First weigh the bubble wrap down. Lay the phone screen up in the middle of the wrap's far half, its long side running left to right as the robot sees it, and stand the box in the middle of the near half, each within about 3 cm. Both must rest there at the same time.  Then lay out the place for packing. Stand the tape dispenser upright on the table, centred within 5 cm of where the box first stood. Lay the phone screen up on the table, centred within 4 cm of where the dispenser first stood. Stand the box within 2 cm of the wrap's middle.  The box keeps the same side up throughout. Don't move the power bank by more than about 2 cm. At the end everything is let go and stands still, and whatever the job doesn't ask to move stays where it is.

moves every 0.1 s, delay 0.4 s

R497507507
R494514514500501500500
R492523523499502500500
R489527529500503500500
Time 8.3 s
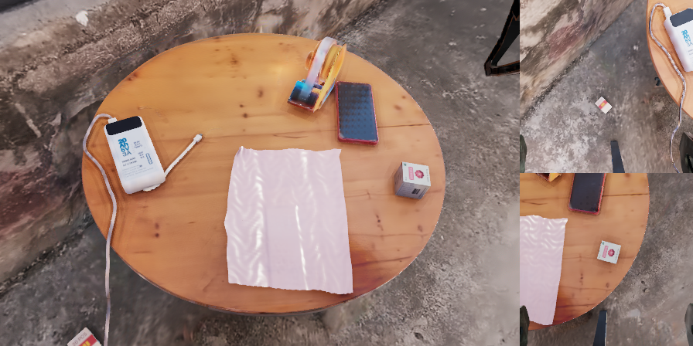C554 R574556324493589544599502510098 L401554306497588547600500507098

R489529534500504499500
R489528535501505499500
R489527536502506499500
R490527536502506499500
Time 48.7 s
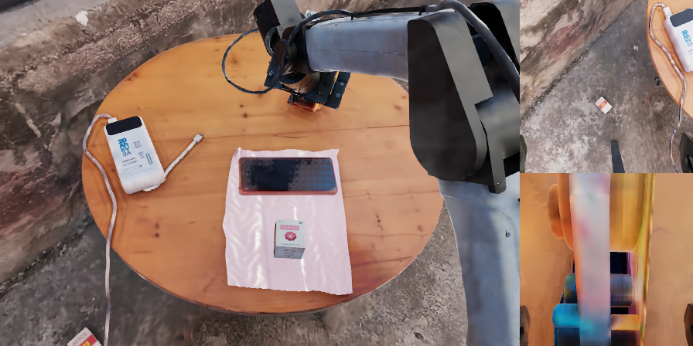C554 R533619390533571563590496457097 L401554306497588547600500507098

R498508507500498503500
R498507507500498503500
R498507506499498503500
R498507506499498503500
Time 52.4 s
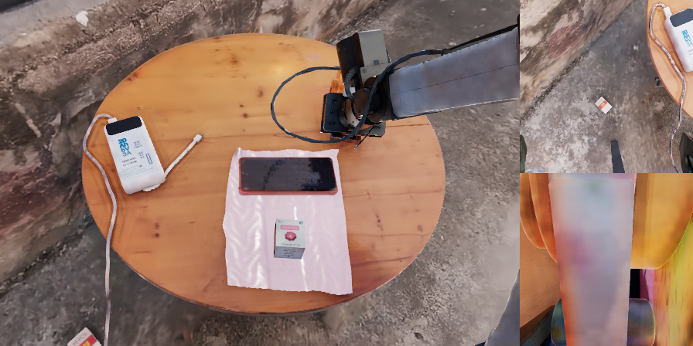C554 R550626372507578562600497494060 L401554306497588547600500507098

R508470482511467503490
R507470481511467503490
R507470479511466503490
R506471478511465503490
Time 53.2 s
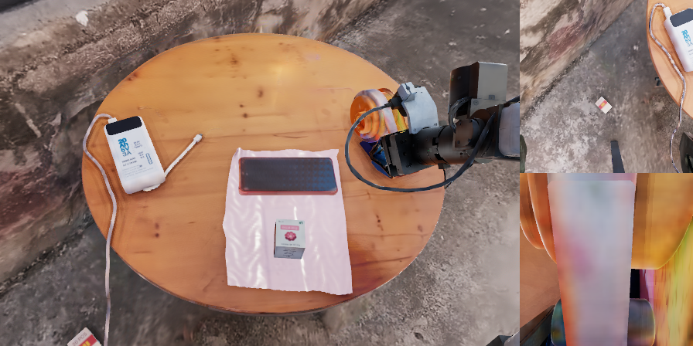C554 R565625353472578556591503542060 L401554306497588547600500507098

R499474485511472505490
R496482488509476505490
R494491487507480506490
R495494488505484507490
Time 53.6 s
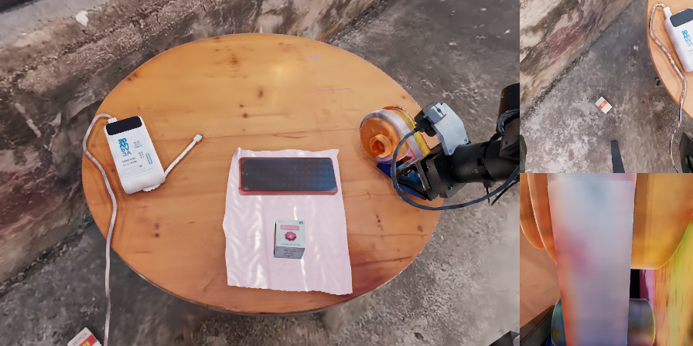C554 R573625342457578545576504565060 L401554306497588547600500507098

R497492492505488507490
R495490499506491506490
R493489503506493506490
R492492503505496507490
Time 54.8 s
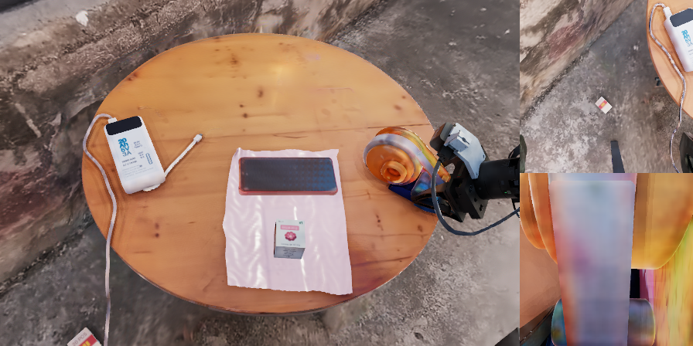C554 R577627335444574537554499584060 L401554306497588547600500507098

R494498498499500505490
R494498498499500505490
R494498498499500504490
R494498498499500504490
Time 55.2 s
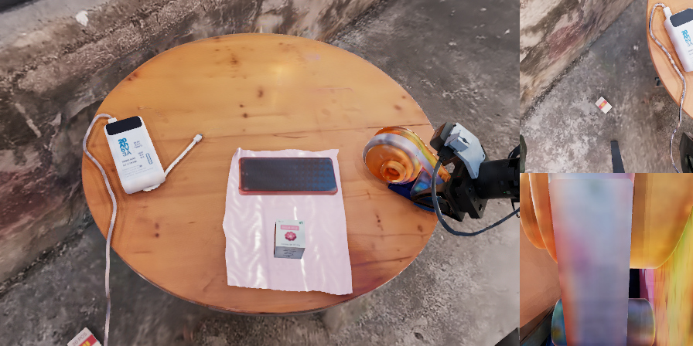C554 R576627336444573538554498584060 L401554306497588547600500507098

R495498498499500503490
R496498498499500503490
R496498498
R497498498
R497499498
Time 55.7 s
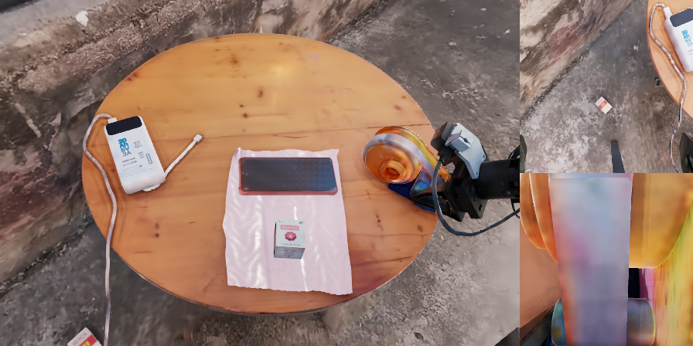C554 R576627336443572538554498584060 L401554306497588547600500507098

R498499498
R499499499
hold
hold
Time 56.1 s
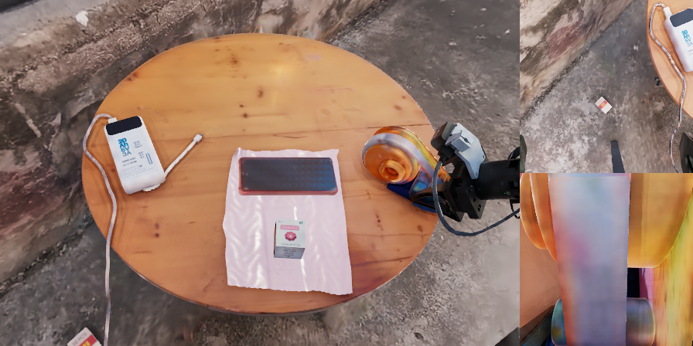C554 R576627336442572538554500584060 L401554306497588547600500507098

hold
hold
R500499500501500499529
R500499500500500499529
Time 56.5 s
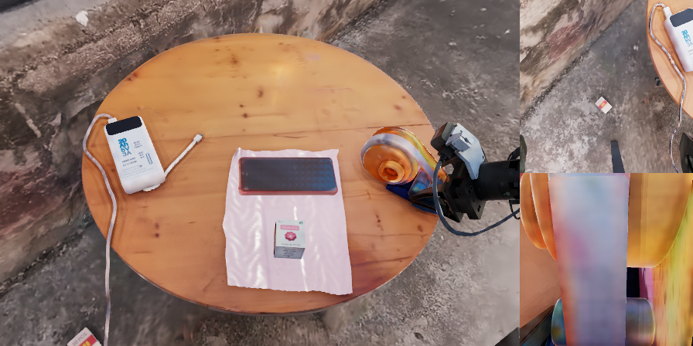C554 R575627335441571538554501584060 L401554306497588547600500507098

R501499500500500499525
R503499502
R503499503
R503499503
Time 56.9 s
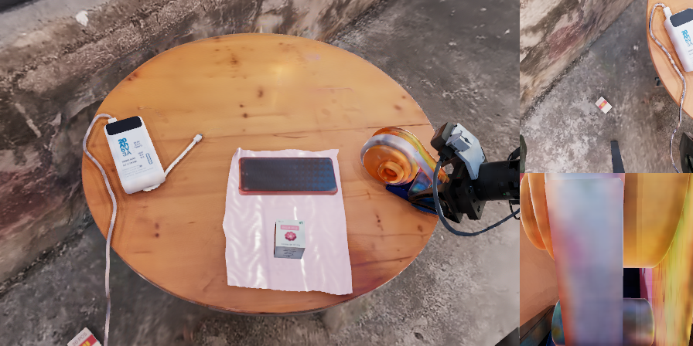C554 R575627335440571538554502584074 L401554306497588547600500507098

R503499504
R506488502502500498511
R509477500502500498511
R512464498501500498506
R513457496
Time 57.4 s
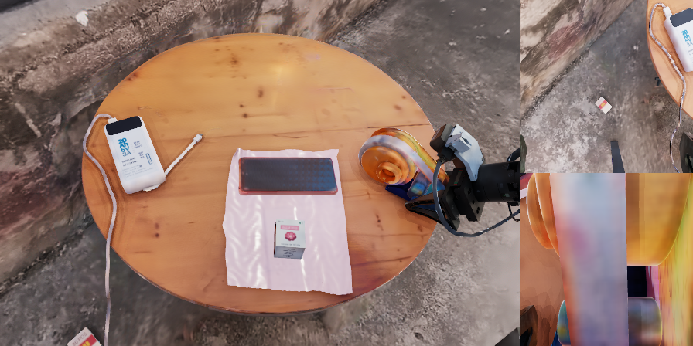C554 R574627335439571537554503584087 L401554306497588547600500507098

R510456492
R506457489
R493461489497498500500
R483465492497497499500
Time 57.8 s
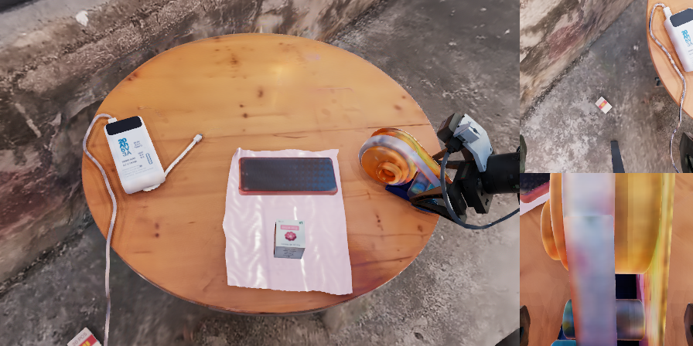C554 R576620335440570538554500584097 L401554306497588547600500507098

R471477495496493498500
R462487500494489496500
R460498503493487494500
R462504505494487492500
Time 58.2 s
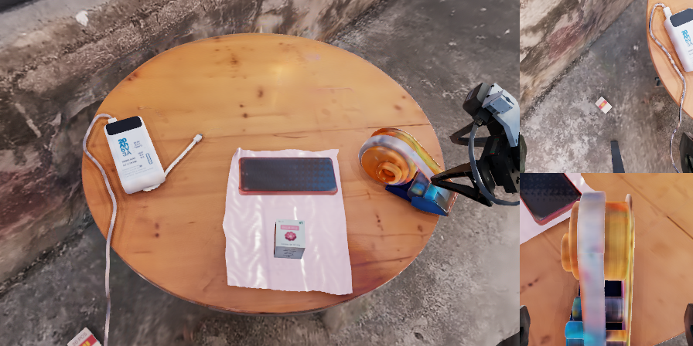C554 R577606335441570539554498584097 L401554306497588547600500507098

R464509507494487492500
R466512508494488491500
R466512510494488491500
R466511510495487490500
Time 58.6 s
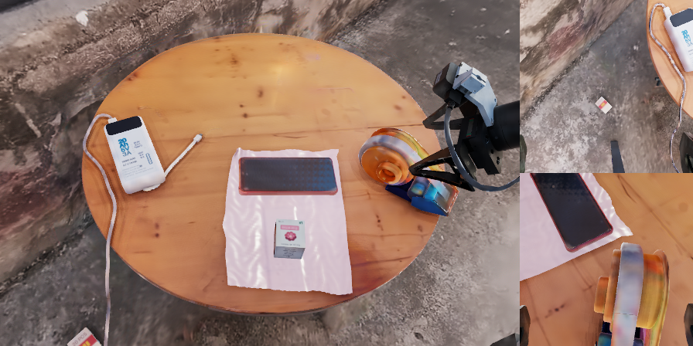C554 R563600335438573529541498591097 L401554306497588547600500507098

R468510510496488491500
R473511508497489491500
R480510506497492492500
R485510505497493493500
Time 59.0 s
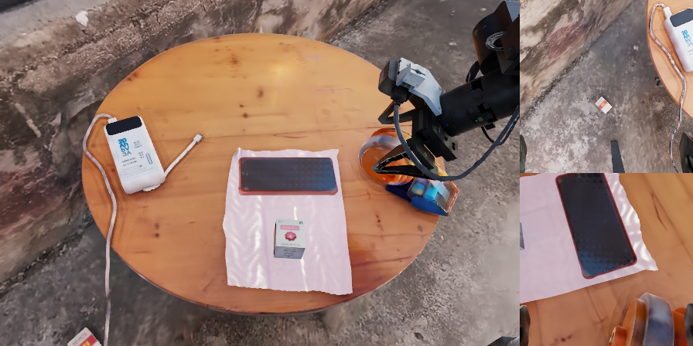C554 R549602337440578516524499597097 L401554306497588547600500507098

R489509505498494493500
R491509505498494494500
R493508504498494494500
R494508504498495495500
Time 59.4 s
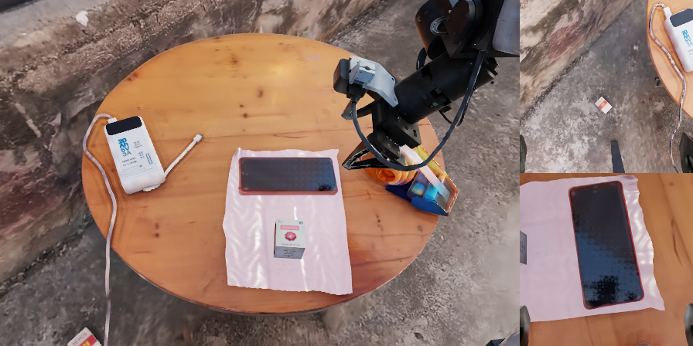C554 R538603339443582506510499599097 L401554306497588547600500507098

R498507503499496495500
R498508502499496496500
R498508503499495496500
R496508504499494495500
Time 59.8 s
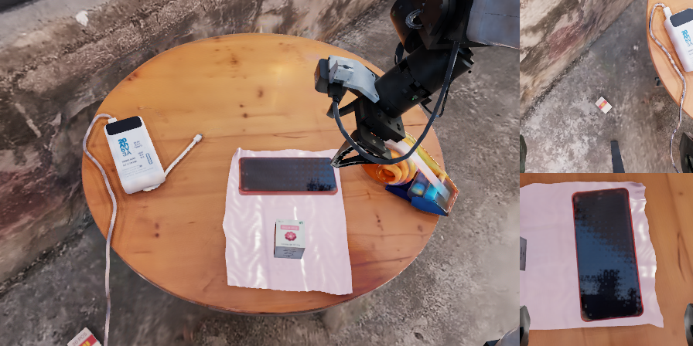C554 R534603340446584502505500600097 L401554306497588547600500507098

R497508503499495496500
R499507502500496496500
R502507501499498497500
R503507502499498497500
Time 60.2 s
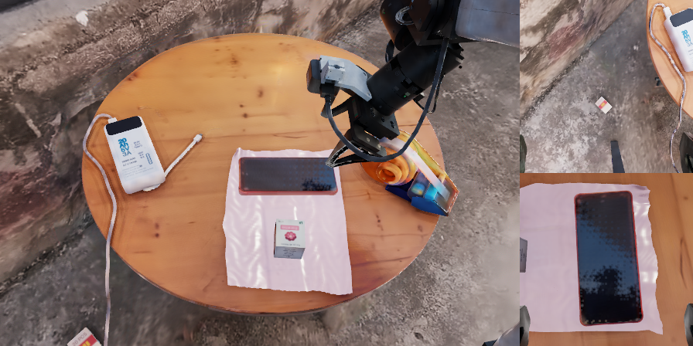C554 R532604340448585500501501600097 L401554306497588547600500507098

R503506502500498497500
R503506503
R502506502
R501504501
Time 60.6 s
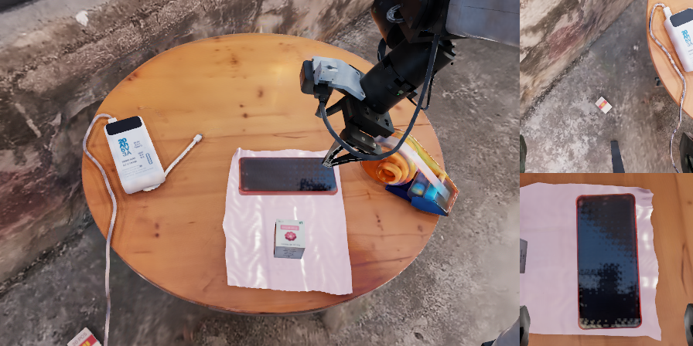C554 R531604340449586499499501600097 L401554306497588547600500507098

R501502501
hold
hold
hold
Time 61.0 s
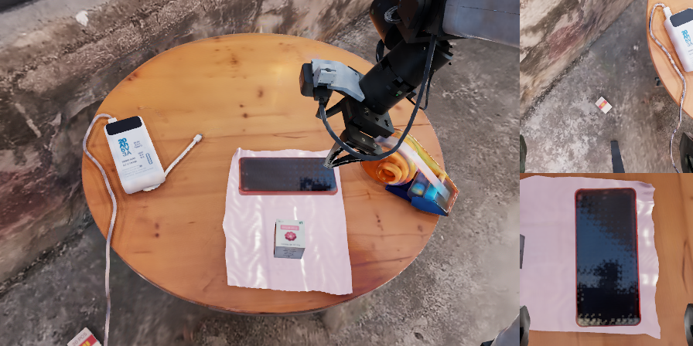C554 R531605341451587498497501600097 L401554306497588547600500507098

hold
R496508500
R492515500
R487526500
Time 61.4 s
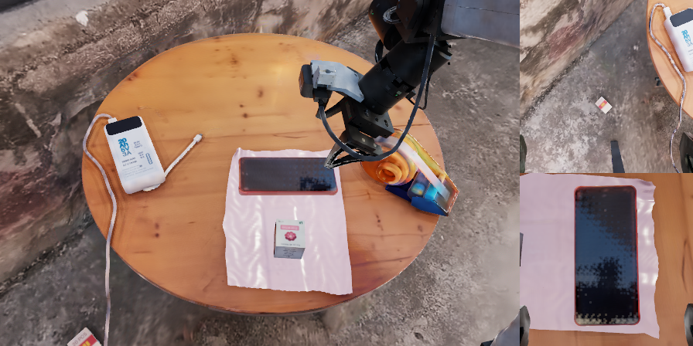C554 R531606341451587498496500600097 L401554306497588547600500507098

R485535499
R484539499
R485536502
R488525504
R490521505501502501496
R491518505
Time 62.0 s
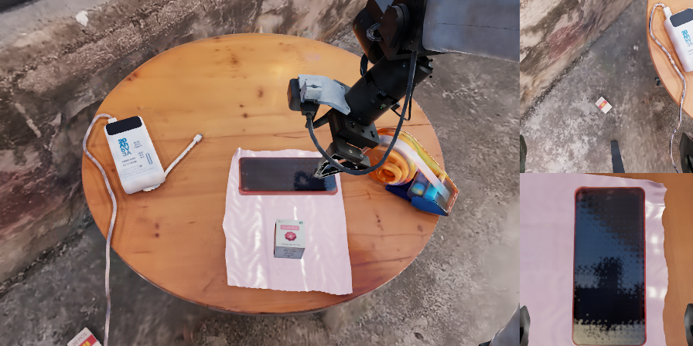C554 R527613340451587496494501600097 L401554306497588547600500507098

R492519502
R493518499
R494515498
R495513499
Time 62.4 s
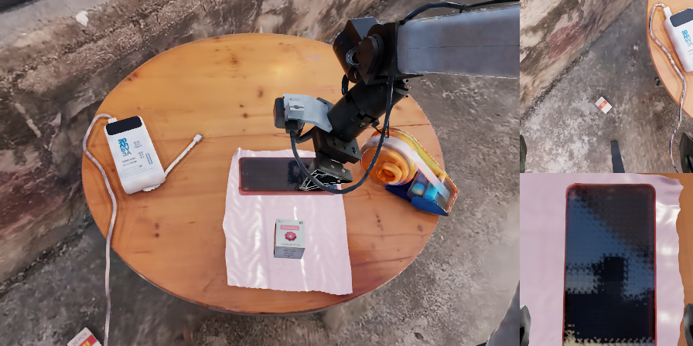C554 R524620341451587496494501600095 L401554306497588547600500507098

R495513499
R496512498
R497512497
R497512497
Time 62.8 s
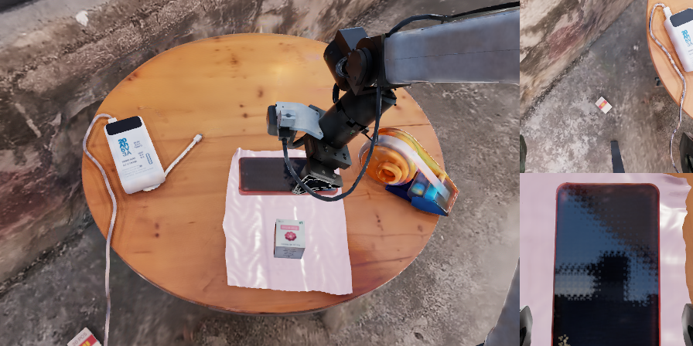C554 R522624341451587496494501600094 L401554306497588547600500507098

R498510498
R499508498
R500506497
R500505497
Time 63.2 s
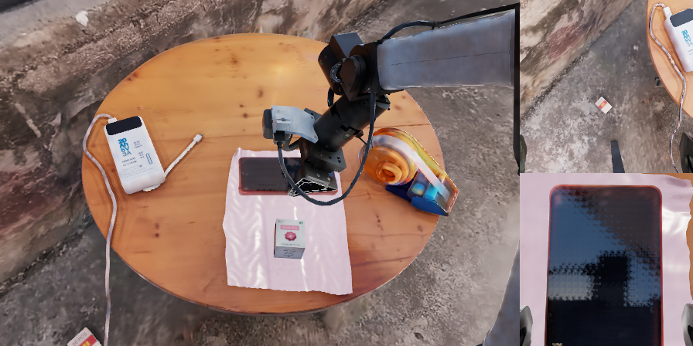C554 R520627341451587497494500600094 L401554306497588547600500507098

R500505497
R501505497
R501504497
R500503498
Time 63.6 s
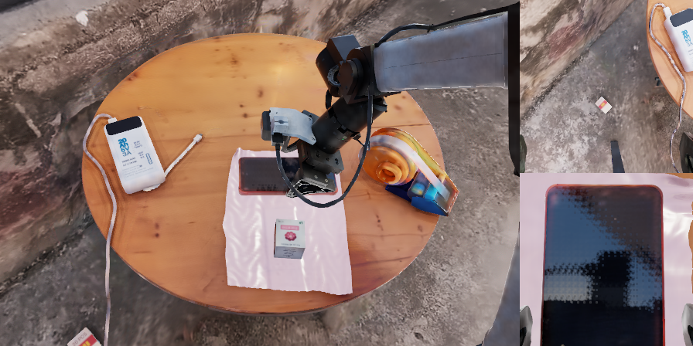C554 R519628341451587497494500600094 L401554306497588547600500507098

hold
hold
hold
hold
